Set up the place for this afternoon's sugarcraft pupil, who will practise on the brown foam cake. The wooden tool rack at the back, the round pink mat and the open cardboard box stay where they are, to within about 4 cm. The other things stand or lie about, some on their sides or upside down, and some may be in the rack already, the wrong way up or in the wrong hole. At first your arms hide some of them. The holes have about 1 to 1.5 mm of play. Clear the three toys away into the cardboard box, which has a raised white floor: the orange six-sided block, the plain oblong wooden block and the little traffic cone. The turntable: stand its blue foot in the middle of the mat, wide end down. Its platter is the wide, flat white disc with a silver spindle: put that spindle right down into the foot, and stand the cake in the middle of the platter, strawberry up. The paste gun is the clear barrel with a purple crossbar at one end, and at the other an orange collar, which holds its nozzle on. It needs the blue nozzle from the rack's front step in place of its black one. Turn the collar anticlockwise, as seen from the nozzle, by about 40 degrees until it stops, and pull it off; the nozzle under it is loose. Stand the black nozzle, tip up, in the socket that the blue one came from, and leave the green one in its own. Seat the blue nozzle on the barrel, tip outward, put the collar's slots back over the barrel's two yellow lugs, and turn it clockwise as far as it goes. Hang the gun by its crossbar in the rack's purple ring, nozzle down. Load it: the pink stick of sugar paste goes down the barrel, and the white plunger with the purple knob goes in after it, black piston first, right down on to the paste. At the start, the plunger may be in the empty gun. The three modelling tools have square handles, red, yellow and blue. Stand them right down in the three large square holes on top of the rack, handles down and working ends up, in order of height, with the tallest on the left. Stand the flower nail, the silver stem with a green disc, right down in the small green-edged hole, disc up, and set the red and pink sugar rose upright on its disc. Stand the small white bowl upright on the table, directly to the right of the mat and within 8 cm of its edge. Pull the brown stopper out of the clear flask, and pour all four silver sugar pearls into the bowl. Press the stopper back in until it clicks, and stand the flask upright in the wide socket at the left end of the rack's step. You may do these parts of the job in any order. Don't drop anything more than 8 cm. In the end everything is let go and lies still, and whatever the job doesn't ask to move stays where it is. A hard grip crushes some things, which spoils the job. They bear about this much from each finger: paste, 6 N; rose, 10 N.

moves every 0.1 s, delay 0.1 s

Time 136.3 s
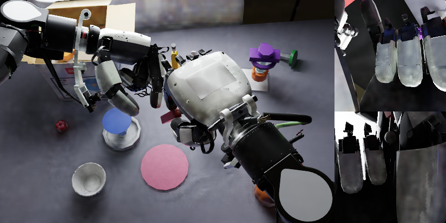C561 R492616314421560506522538410012 L479623322554477419582534546023

R527504513495507495500
R531506518494509494500
R529506526495509494500
R526508530496508495500
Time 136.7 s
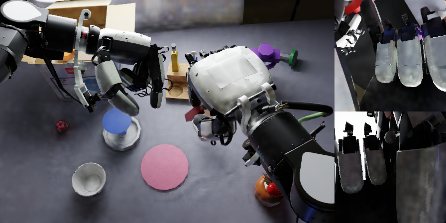C561 R502618317426567507517529406012 L479623322554477419582534546023

R525510532496508495500
R516506520497505497500
R510507521497504497500
R510511526496504496500
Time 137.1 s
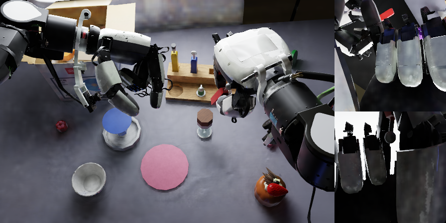C561 R511622327431572510509522403012 L479623322554477419582534546023

R513515532495506495500
R510509523497505497500
R506511523497505497500
R505515527496505496500
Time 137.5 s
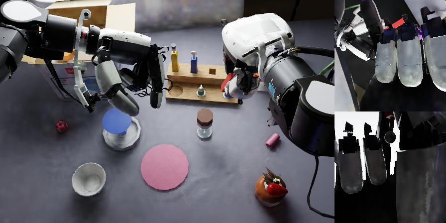C561 R516626336435575511503517401012 L479623322554477419582534546023

R504519533495505495500
R502512523497504496500
R498513523497504497500
R494518526496504496500
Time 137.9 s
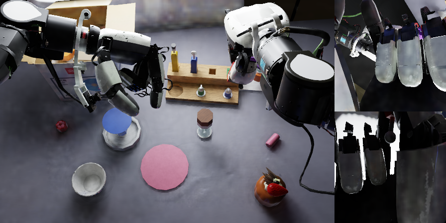C561 R518631346440579511497511401012 L479623322554477419582534546023

R493522532495505495500
R493514522497503497500
R489514519497503497500
R487515519497503496500
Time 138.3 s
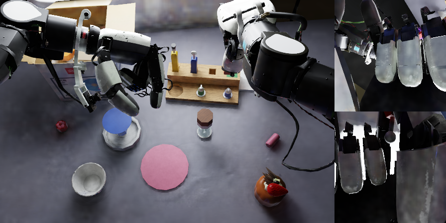C561 R517637355444582509492506400012 L479623322554477419582534546023

R485516519497503497500
R486514515497503497500
R489512512498502498500
R493507508
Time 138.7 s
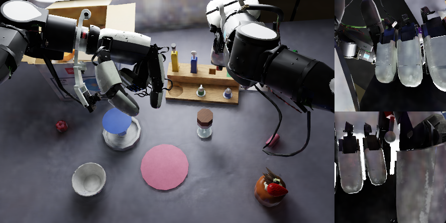C561 R513642361447585508488502401012 L479623322554477419582534546023

R495507505499500499500
R496508504
R495508503499501499500
R495508502
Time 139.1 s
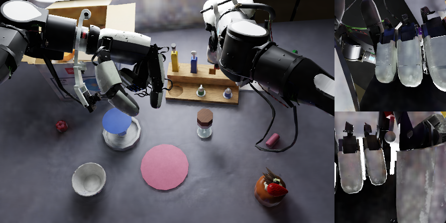C561 R512645364449585508487501401012 L479623322554477419582534546023

R495507502
R496508502
R497507502
R498504501
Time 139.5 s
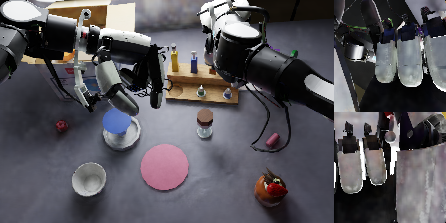C561 R511648365449586508486500401012 L479623322554477419582534546023

R498502500
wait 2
R497501499500499499500
R496502497500497500500
R497502497
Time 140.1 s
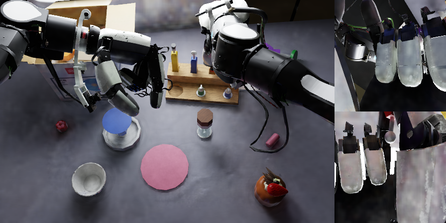C561 R511648365449586508486501401012 L479623322554477419582534546023

R499501499
hold
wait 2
R502500500500499499500
R504500501501499498500
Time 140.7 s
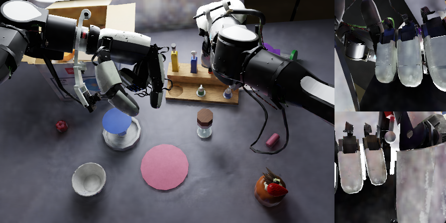C561 R510649364449586506488501401011 L479623322554477419582534546023

R503500501
R503501501
hold
hold
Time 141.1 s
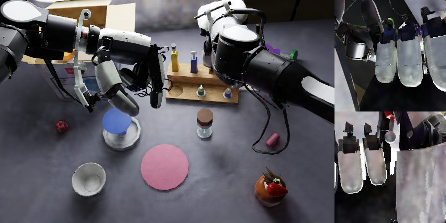C561 R511649365450586507489501401011 L479623322554477419582534546023

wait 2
R500502500500500501500
R499504500499501502500
R500504501
R499503502
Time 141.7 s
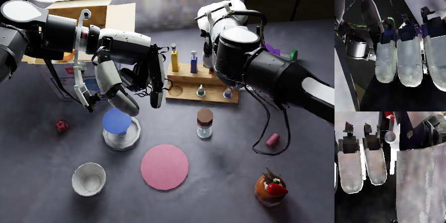C561 R511650365449586507489501401011 L479623322554477419582534546023

R499504502
R497506501
R497507500
R498506499
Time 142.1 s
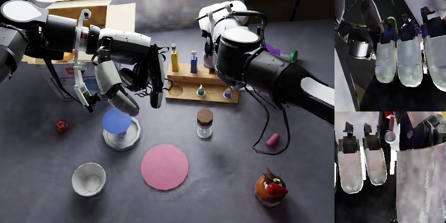C561 R511651365448585507488501401011 L479623322554477419582534546023

R499504500
R499502500
hold
hold
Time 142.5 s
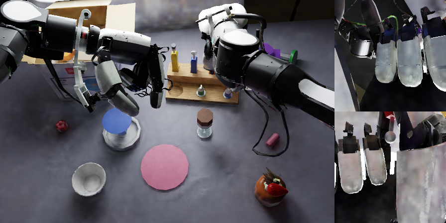C561 R511653365448585506488500401011 L479623322554477419582534546023

hold
R499503500 L493500486
R499507500 L486499473
R499509500 L480498465
R499510499 L479498465
R499510499 L482498464
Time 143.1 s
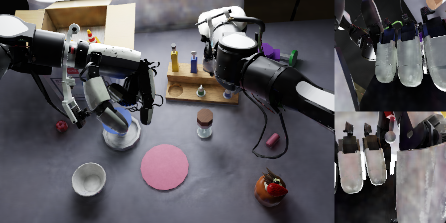C561 R511655365448585507488501401011 L474623313554477419583534545023

R499510499 L483498464
R499509499 L490498478
R499508499500499500500 L496499492
R499504500500499500520
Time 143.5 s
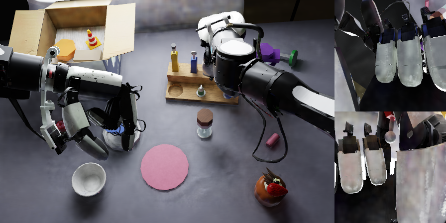C561 R510658365449585507488501401011 L468622303554476419582534545023

R499502500500499500520
R499501500500500500513
R499501499500500500510
R499500499500500500507
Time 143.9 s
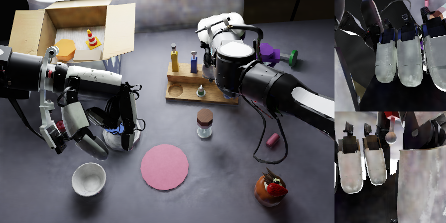C561 R510659365448585507489501401020 L468622303554476419582534545023

R499500499500500500506
R500500500500500500505
hold
R495491500
R489481500
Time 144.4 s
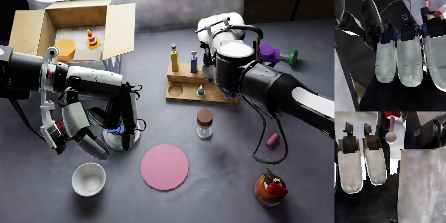C561 R510659365449586506489501401022 L468622303554476419582534545023

R492468501503498500500
R498461501505497499500
R504466499504498499500
R513467500505499499500
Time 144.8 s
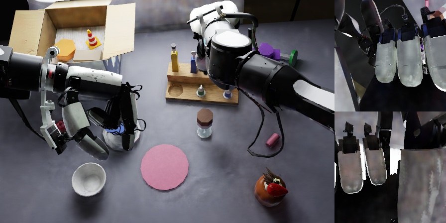C561 R507649365450586507493504400022 L468622303554476419582534545023

R517465499507498498500
R519463498508497497500
R514473498505498498500
R513474497505499498505
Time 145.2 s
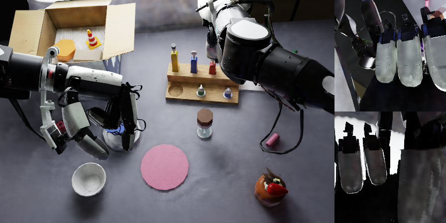C561 R512636364453587513496513401022 L468622303554476419582534545023

R515469496507498497505
R516464494508498497505
R513473497506499498505
R514474494506499497507
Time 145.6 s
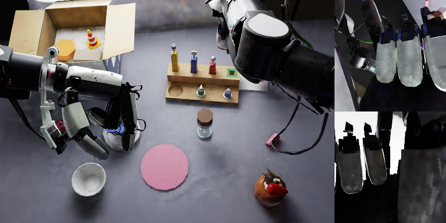C561 R517626363456588519500521402023 L468622303554476419582534545023

R515470492508498495507
R516465490510498495506
R511475493507499497505
R511477489507499496507
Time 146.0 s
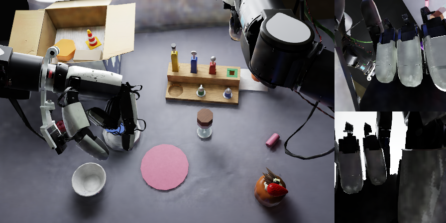C561 R522615360462588527504531405026 L468622303554476419582534545023

R513472486509498492507
R512471485509498492506
R510474482509497490508
R510478478510497487508
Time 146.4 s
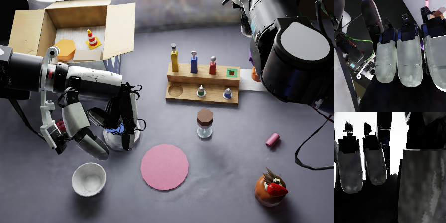C561 R526605356472589536511540409029 L468622303554476419582534545023

R506486474510496485509
R502495473508496484508
R497506474505495482509
R493514475503495482508
